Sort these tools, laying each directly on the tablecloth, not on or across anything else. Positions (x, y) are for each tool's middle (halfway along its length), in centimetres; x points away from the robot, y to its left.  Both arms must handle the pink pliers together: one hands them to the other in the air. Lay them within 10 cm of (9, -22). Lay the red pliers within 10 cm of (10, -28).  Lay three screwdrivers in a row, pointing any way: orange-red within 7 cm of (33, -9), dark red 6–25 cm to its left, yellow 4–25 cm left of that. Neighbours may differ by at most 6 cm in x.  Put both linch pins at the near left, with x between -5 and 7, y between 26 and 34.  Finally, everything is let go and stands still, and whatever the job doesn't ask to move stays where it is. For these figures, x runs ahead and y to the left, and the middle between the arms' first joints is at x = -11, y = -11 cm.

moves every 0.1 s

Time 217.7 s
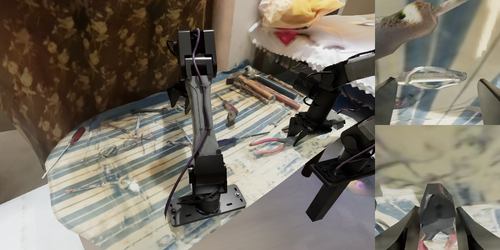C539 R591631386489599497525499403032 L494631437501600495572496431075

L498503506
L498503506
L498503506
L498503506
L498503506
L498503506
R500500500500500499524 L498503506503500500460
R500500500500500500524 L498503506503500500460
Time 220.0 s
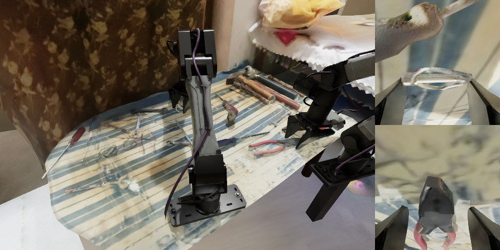C539 R591631385488599495525498403055 L494632438500600497572498431055

L500502502
L500502502
R499486501 L500495502
R499472501 L500488502
R501456502503498495500 L500478501501498499490
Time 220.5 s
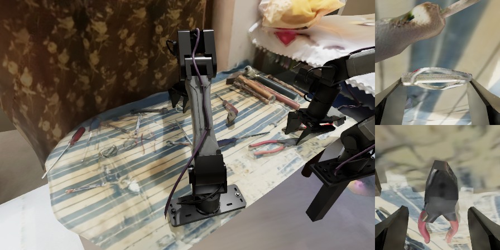C539 R590625387488599497525500403055 L493631439501600498572498431055

R504449499504497490500 L500469499501497500490
R509451498503496484500 L498467485499494500490
R515457498502497479500 L497466472497491500490
R518472497501500480500 L496468469497491500490
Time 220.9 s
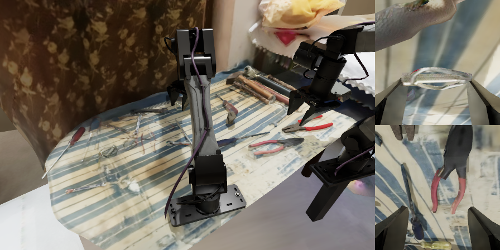C539 R589608390498600505532505405055 L492629438501600498575498434055

R520479500500500480500 L494465461499489500490
R521481503501500481500 L493465457501487501490
R519480507502500483500 L493468457501487501490
R516483507502499485500 L491472462504486502460
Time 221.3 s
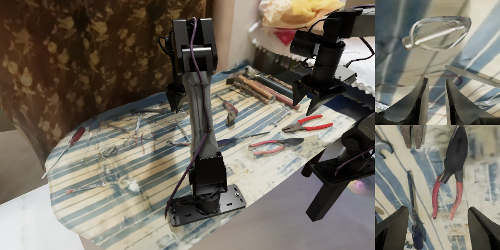C539 R593600393513599507534502406055 L489624424502600494582495444011

R516488506501499486500 L490477463505486502484
R514492505501499488500 L491480464504486502493
R500500500500500500500 L500500500500500500500
R500500500500500500500 L500500500500500500500
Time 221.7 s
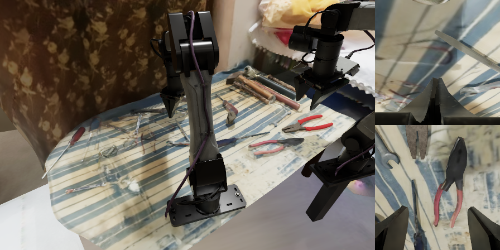C539 R596598395521597508534501406055 L486623415503600495588495453000

L502501502
R498501499 L503496494
R498501498 L504493496
R498501498 L504492497
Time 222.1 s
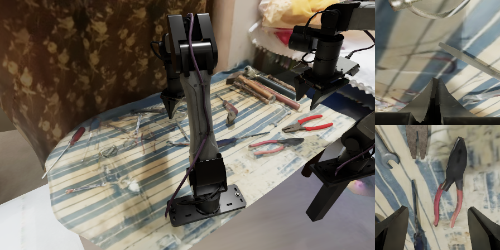C539 R596598395521597508534501406055 L486625416503600494588495453000

R498501498 L504492496
R499501499 L508490505500497501540
R499501499 L511488513500491501540
L513486520501487502540
R499501499 L515488523500485501540
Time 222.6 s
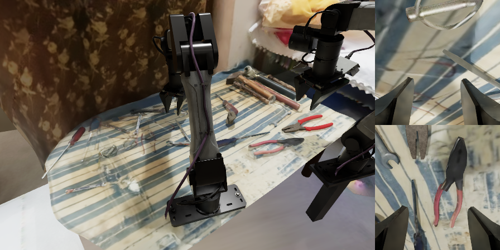C539 R596598395521597508534501406055 L488622422502600499591498458052

L515493517497485501534
L514495512496485500517
L511496505496488500500
L509495503496490500500
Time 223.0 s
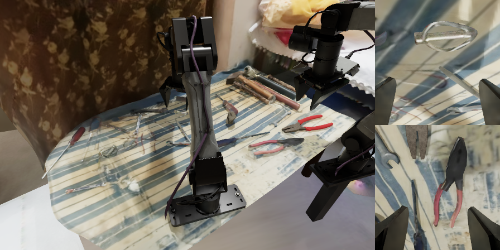C539 R596598395521597508534501406055 L491621428502600500595499469077

L508494503496491500500
L508495505496492500500
L508497502496494500500
L508497500496494500500
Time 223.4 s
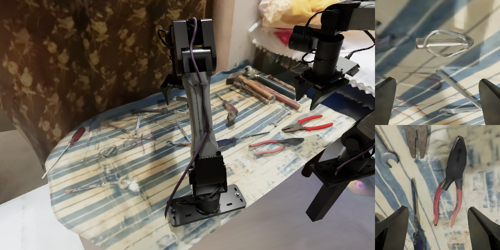C539 R595598395520598508534501406055 L492620431502600501597499476077

L508497500496494501500
L508496503497494501500
L507496503497494501500
L505498500496496501500
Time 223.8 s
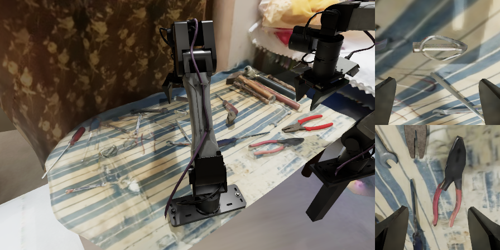C539 R596598395520598508534500406055 L494620433502600501598499480077

L504498497496497501500
L503499495496498501500
L503499495496499501500
L502499496496499501500
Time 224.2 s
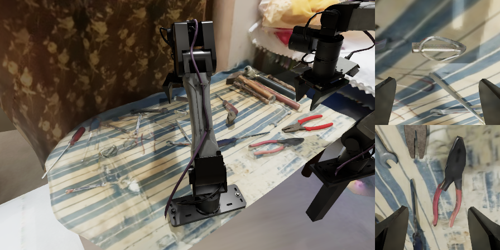C539 R595598395520598508534500406055 L494620433502600501598499482077

L502499496496499501500
L502499496497499501500
L501499496
L499499498
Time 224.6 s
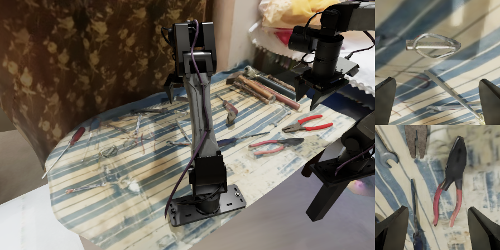C539 R595598395520598508534500406055 L495620432502600498598498483077

hold
L498500501
hold
hold
hold
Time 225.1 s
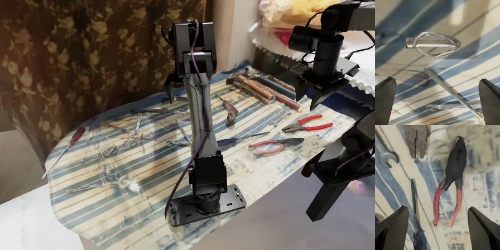C539 R595598395520598508534501406055 L495619432502600498598498483077

L496510502
L495518504
L495519505
L496523505
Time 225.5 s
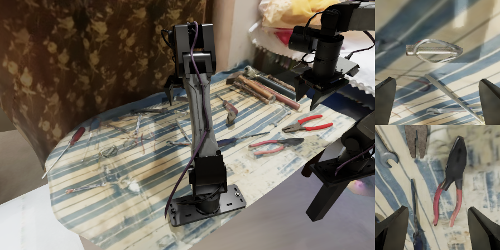C539 R595598395520598508534501406055 L495622432501600497598498483077

L497522503
L497522502
L497520503
L497518504
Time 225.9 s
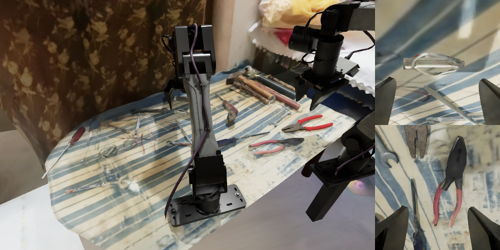C539 R595598395520598508534501406055 L495626432502600496598498483077

L497516504
L497516503
L497517502
L498516501
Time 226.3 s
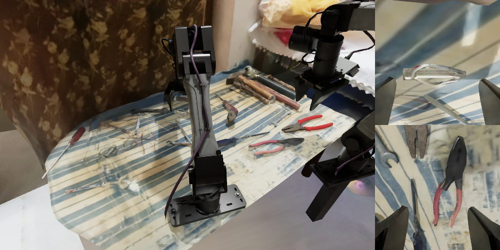C539 R595598395520598508534501406055 L495629433501600497598498483077

L498514502
L498511502
L497509502
L498508501
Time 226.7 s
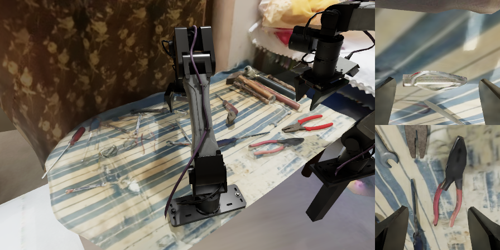C539 R595598395520598508534501406055 L495630433501600497598498483077

L498508500
L498507500
L498505501501501500460
L498502502501501500460
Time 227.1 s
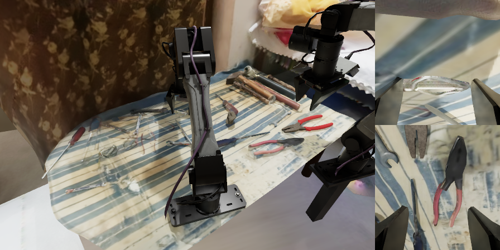C539 R595598395520598508534501406055 L495632433501600497598499483060

L498502501501501500460
L499502501501501499460
L499502501501501499460
L499501500500501499460
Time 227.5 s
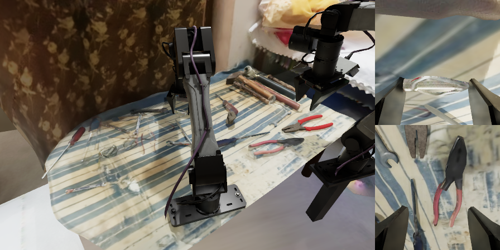C539 R595598395520598508534501406055 L495632433501600497598499482058

L499502500
L498501500
L498502500
L498502500
L498502501
L498502500
L498502500
L498501500
L498494500
L498487500
L498478499501500500490
L497468497
L494464484501497500490
L491461472501495500490
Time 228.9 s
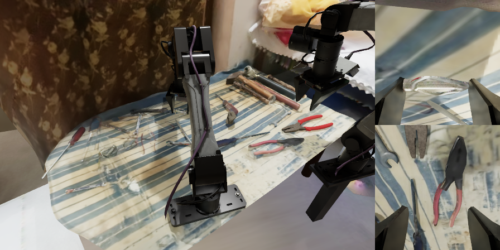C539 R595598395520598508534501406055 L494630431501600496599498483058

L489463459501493500490
L487464457503492500490
L489470465505493500490
L489476468506493501490
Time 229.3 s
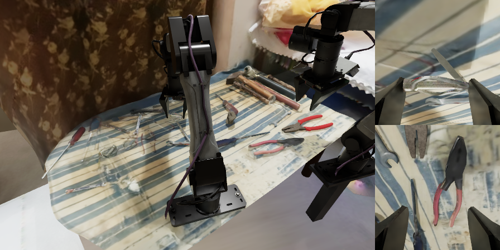C539 R595598395520598508534501406055 L489625416502600493600497491058

L489480468506493501490
L490482471506494501490
L488481471506493502490
L487482470506493502490
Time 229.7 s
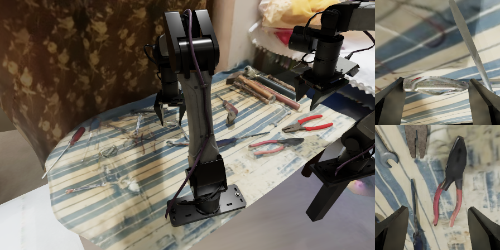C539 R595598395520598508534501406055 L486624404503600493600497498058

L490483474506495502490
L489484472506495502490
L488485470506495502490
L490486474505496501490
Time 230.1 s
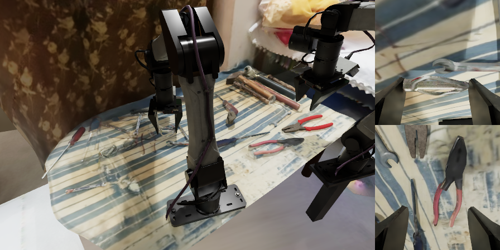C539 R595598395520598508534501406055 L482623392503600494600497506058

L489485473505496501490
L489486471505496502490
L492487475504497502490
L490486473504496502490
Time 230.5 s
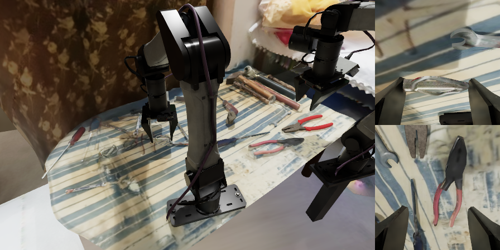C539 R595598395520598508534501406055 L479623383503600495599497512058

L489487471505496502490
L488488463504495502490
L487488461504495502490
L488488465504496502490
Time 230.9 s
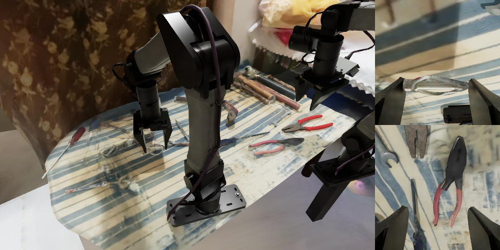C539 R595598395520598508534501406055 L475622370504600496598497520058

L488489466503497502490
L489490467503497502490
L490490468503498502490
L491490468502498502490
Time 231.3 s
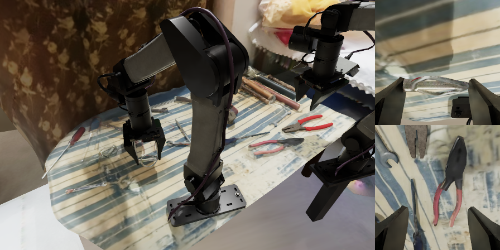C539 R595598395520598508534501406055 L471622359504600497596497527058

L491491470502499502490
L492491471502499502490
L493492471502499502490
L493492473502499502490
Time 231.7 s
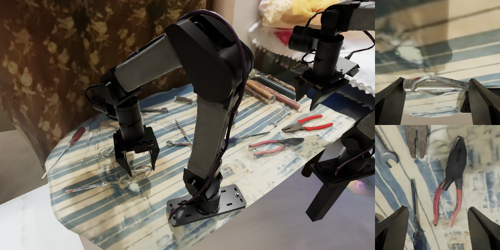C539 R595598395520598508534501406055 L468622349504600498595497532058

L493492475502499502490
L494494478501500502490
L495496480501500503490
L497501487501501503490
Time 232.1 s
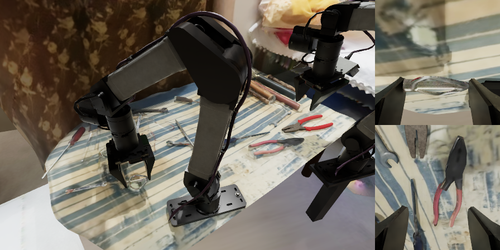C539 R595598395520598508534501406055 L466623342505600498594496535058

L497506494502501503490
L497508500502502504490
L496509501502501504490
L496506502501501503490
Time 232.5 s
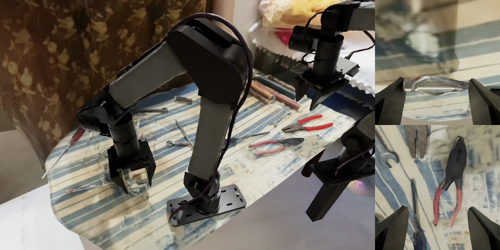C539 R595598395520598508534501406055 L466627340504600499594497534058

L496504502
L496504502
L498505501
L499506501
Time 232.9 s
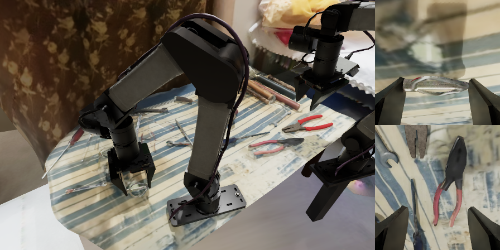C539 R595598395520598508534501406055 L466630341503600499594497534058

L499506501
L499504501
L498500501
L498498501
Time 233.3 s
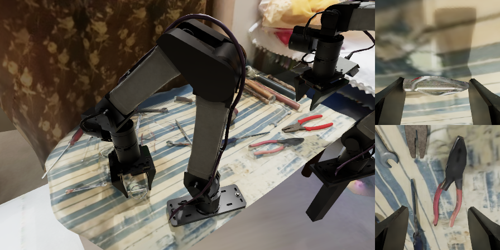C539 R595598395520598508534501406055 L466632341503600499594498534058

L499497501
L500497501
L500497501501500500515
L500497501501500500515
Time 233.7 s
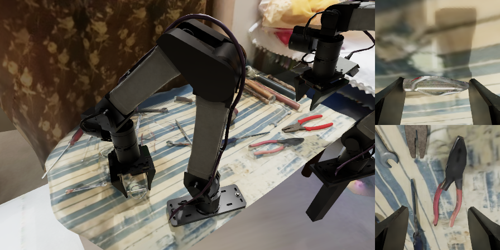C539 R595598395520598508534501406055 L465632341503600499594498534064

L500497500500500500514
L500497500
L500497500
L500497500
L500497500
L500497500
L500497500
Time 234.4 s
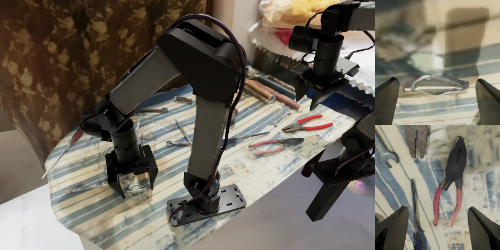C539 R595598395520598508534501406055 L466632341503600499594498534071

L500497500
L499497501
L498497501
L498498501
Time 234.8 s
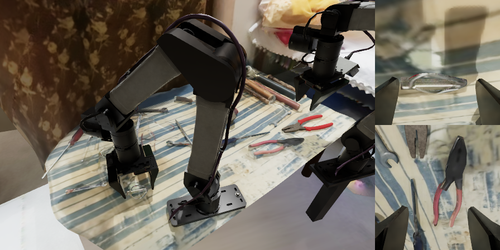C539 R595598395520598508534501406055 L466631340503600499594497534071

L498498501
hold
hold
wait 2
L500486500
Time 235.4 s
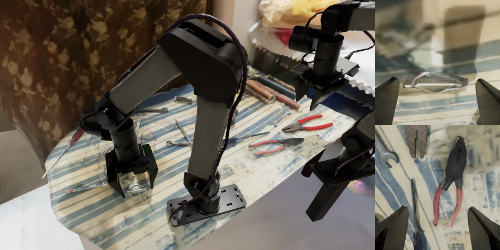C539 R595598395520598508534501406055 L466631341503600499594498534071

L500471500
L491458508507504500500
L486454514513507498500
L482468521516509495500
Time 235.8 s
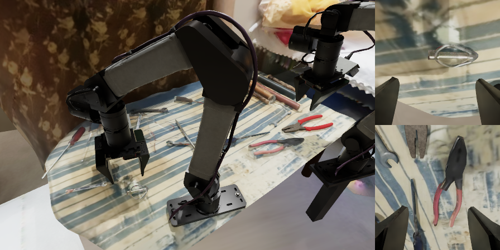C539 R595598395520598508534501406055 L459617343497600506595501531071

L481482527517511493500
L487497526514510491500
L484505528515510491500
L479507530516509493500
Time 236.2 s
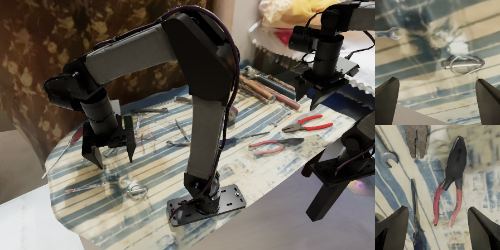C539 R595598395520598508534501406055 L452612350501598518597494523071

L480506528515508495500
L476507530516508496500
L473507533518509497500
L477508528516507497500
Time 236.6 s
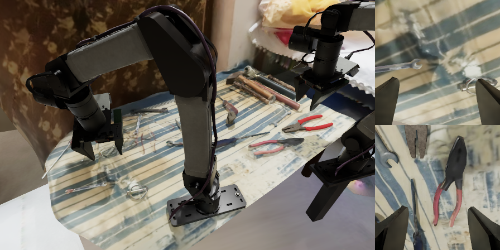C539 R595598395520598508534501406055 L444612358505595530598490515071

L475509529516507498500
L472508532518508499500
L475507527515506499500
L473508529516506500494
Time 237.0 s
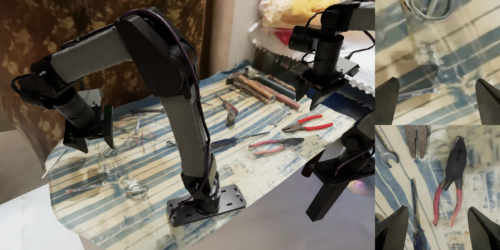C539 R595598395520598508534501406055 L437613364508591540599488508071

L472508531517507500494
L465508535519508501493
L464509536520508501500
L466509534520507501500
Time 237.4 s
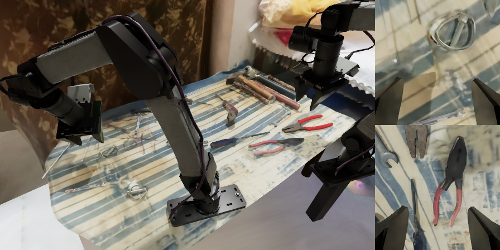C539 R595598395520598508534501406055 L428613372510586551599488500064

L467509534520507501500
L468508533520506502495
L469508532519506502495
L471508531518506502495
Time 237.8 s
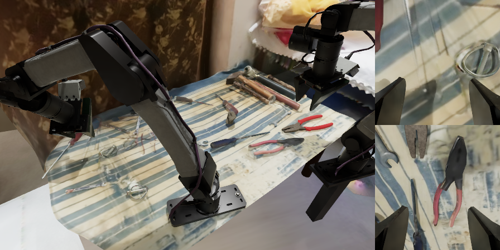C539 R595598395520598508534501406055 L419613380511578561599491494059

L471508530518506502500
L473509528517505501500
L475510527517505501500
L477510525516505501500
